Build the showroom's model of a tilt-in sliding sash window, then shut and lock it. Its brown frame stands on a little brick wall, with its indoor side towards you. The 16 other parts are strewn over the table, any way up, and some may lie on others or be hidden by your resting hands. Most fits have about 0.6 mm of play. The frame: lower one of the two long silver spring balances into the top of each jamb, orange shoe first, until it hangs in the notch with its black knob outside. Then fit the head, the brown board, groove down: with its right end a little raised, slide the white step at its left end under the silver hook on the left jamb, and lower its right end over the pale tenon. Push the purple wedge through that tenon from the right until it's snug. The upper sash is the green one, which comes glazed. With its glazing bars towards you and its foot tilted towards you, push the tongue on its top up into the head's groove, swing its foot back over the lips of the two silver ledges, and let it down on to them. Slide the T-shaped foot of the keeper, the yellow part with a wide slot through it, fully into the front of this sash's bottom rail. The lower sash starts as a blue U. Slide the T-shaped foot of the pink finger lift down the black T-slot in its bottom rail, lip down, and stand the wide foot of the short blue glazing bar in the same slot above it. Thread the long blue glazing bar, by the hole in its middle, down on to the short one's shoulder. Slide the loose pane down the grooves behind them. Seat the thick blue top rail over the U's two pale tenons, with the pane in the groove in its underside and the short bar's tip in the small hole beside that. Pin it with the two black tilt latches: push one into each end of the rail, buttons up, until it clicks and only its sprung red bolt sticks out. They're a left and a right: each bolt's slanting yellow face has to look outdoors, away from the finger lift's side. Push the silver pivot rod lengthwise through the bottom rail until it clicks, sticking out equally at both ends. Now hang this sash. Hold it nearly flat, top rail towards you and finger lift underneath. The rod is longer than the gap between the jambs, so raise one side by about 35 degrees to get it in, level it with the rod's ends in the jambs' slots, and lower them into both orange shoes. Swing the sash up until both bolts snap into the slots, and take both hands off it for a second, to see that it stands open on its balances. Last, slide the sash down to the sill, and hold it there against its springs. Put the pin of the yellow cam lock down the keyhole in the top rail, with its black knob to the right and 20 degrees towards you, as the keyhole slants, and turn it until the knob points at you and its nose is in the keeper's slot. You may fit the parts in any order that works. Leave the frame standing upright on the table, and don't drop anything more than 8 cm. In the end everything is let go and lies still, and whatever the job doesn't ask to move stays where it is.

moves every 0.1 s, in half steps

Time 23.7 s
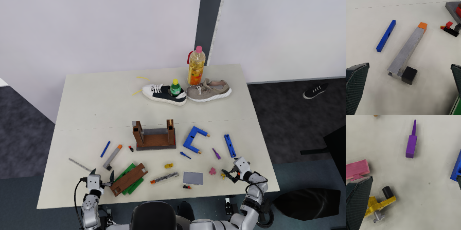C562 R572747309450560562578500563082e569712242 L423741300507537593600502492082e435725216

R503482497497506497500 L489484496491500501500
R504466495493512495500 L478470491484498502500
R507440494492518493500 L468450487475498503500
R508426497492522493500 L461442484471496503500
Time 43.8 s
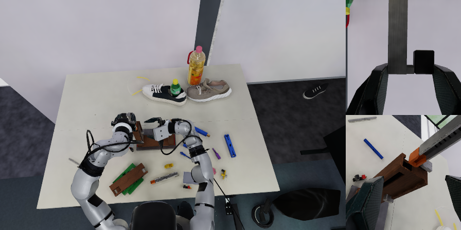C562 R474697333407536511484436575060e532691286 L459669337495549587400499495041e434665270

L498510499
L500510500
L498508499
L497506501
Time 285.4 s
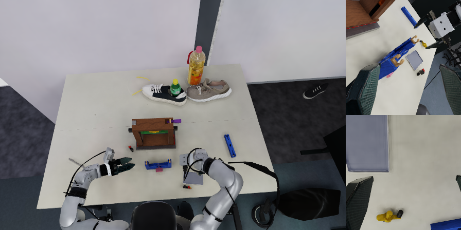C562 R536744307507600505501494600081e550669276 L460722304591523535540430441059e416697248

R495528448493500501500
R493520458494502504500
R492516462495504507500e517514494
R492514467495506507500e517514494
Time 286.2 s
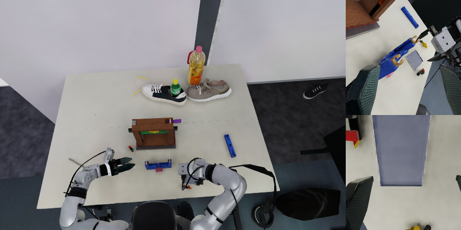C562 R533749296501600501505498600081e554671274 L460722304591523535540430441059e416697248

R494508476496504505500
R496508479497504503500
R498508484
R500506489
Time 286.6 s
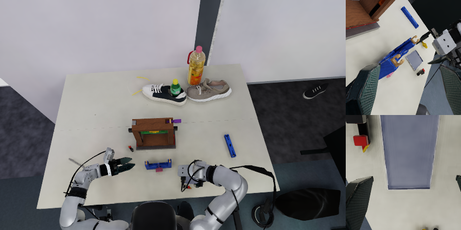C562 R532749294499600501507499600081e555672273 L460722304591523535540430441059e416697248

R501504492
R500504494
R500504494
R502504494
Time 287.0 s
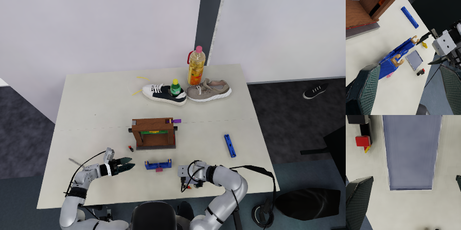C562 R532750293499600500507500600081e555672273 L460722304591523535540430441059e416697248

R501502496
hold
hold
hold
R499524502
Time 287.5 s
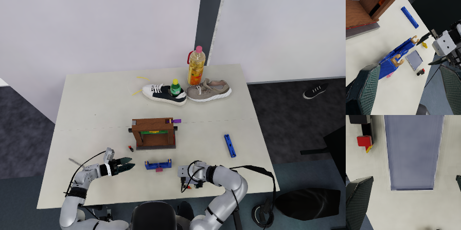C562 R532750293499600500507500600081e555673274 L460722304591523535540430441059e416697248

R499546504
R499536508
R497520512
R499514508
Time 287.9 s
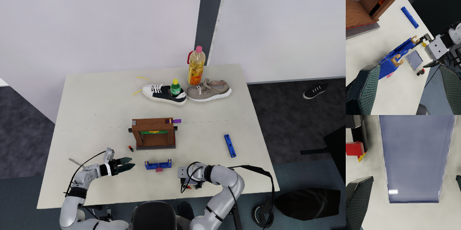C562 R532756293500600499508501600081e554676276 L460722304591523535540430441059e416697248

R499512504
R499504504
R499502504
hold
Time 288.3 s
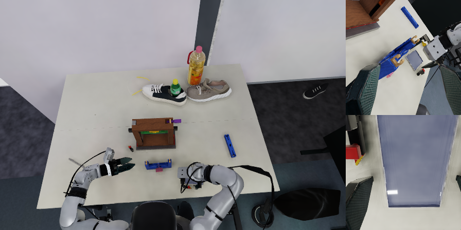C562 R532757293499600499508501600081e554677276 L460722304591523535540430441059e416697248

R499500502502498501460
R499500502500498500460
R499500502500498500460
R501500503500500500460
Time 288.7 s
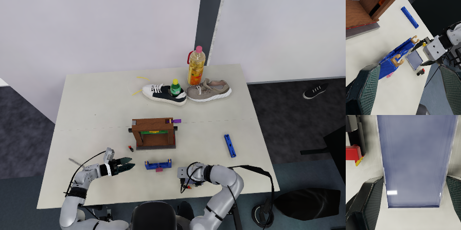C562 R532757293499600499507501600060e553677276 L460722304591523535540430441059e416697248

R501500503500500500460
R502500501500500500460
R502486501
R500472500
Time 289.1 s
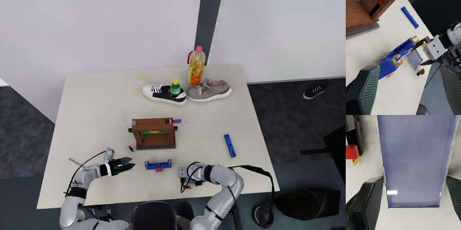C562 R532756294499600500507500600060e554676276 L460722304591523535540430441059e416697248

R501454498
R500446496
R500464494
R500484494
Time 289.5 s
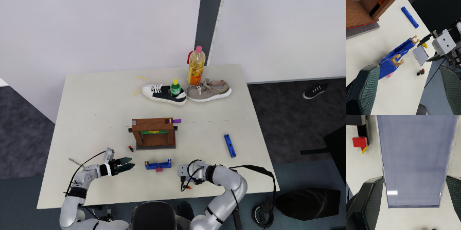C562 R532749294499600501506499600060e555672274 L460722304591523535540430441059e416697248

R500496494
R499496497
R498496499
R500496500
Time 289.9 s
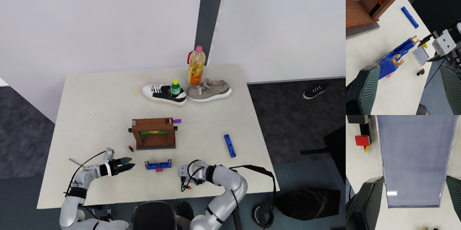C562 R532749294499600500506500600060e555672273 L460722304591523535540430441059e416697248

hold
hold
hold
hold
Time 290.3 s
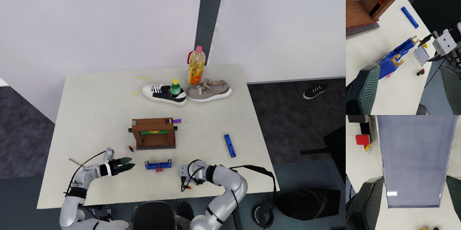C562 R532749294499600500507500600060e555671273 L460722304591523535540430441059e416697248

R485486505506490500490 L511484500494508500473
R470472510513482501490 L523470501488518502473
R456458513520472499490 L535458499481528503484
R449454514522468500490 L539462494475532507500
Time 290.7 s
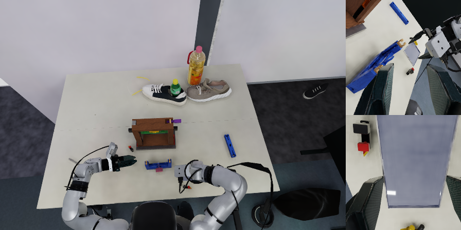C562 R527743296499600508495492600060e553668273 L465714305594524522533428439032e418695255

R446450515522464498490 L538462492470534510500
R445450514522464498490 L537464493470534510500
R446448517524464499490 L530470495470528510500
R445448519524464499490 L525476497474524511500
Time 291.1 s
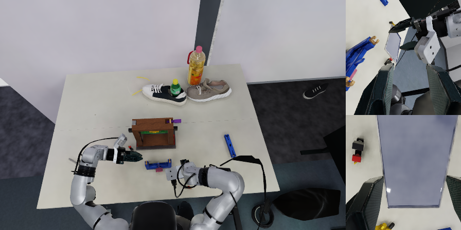C562 R517734298496598521474479594060e549663273 L473704304596529498523421444032e424689266

R445448519524464499490 L512490498482514508500
R443448518524464499490 L502504501489504506500
R442448520525464502490 L497508501
R442446520525462502490
